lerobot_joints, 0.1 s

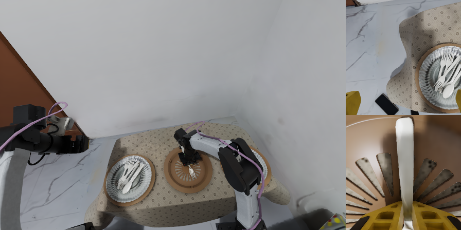R joints 31 116 79 -54 0 17, 312 -119 14, -1 0 -100, 25 -97 0, 8. L joints 13 78 98 -83 5 10, 279 360 303, 47 2 -88, 2 -100 -1, 94. Camera -47 -26 795, 69 -2 -73, -5 -100 -2
{"right_j1.pos": 31.5, "right_j2.pos": 116.1, "right_j3.pos": 79.3, "right_j4.pos": -53.6, "right_j5.pos": 0.1, "right_j6.pos": 17.0, "right_grip.pos": 9, "left_j1.pos": 12.9, "left_j2.pos": 77.8, "left_j3.pos": 98.0, "left_j4.pos": -82.8, "left_j5.pos": 5.0, "left_j6.pos": 10.5, "left_grip.pos": 100}

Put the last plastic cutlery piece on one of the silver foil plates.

{"right_j1.pos": 31.1, "right_j2.pos": 115.7, "right_j3.pos": 83.8, "right_j4.pos": -59.0, "right_j5.pos": -0.2, "right_j6.pos": 16.6, "right_grip.pos": 4, "left_j1.pos": 12.9, "left_j2.pos": 77.8, "left_j3.pos": 98.0, "left_j4.pos": -82.8, "left_j5.pos": 5.0, "left_j6.pos": 10.5, "left_grip.pos": 100}
